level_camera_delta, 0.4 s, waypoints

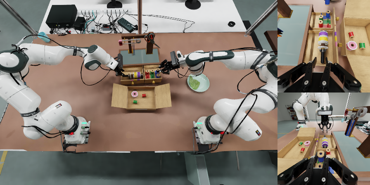R 152 878 550, -88 46 -5, -5 0 100, 28. L -150 926 553, 45 89 3, 7 0 -100, 38. Camera 1027, -1 93 37, 100 1 0

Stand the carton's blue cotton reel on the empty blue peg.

R513522535500498505472 L500500500500500500499
